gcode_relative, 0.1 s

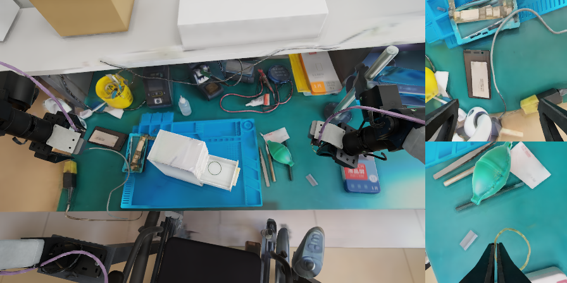R 391 -258 100, 5 41 -91, 98 -18 -2, 2. L 300 432 164, 13 -14 -98, -98 12 -15, 80. Camera 141 -45 698, 37 15 -92, 17 -98 -9

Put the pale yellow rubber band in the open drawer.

T1 G91 G1 X0.1 Y-0.1 Z-0.4 A0.0 B0.0 C0.0 S0.0
T2 G91 G1 X0.0 Y0.0 Z0.0 A0.0 B0.0 C0.0 S80.5
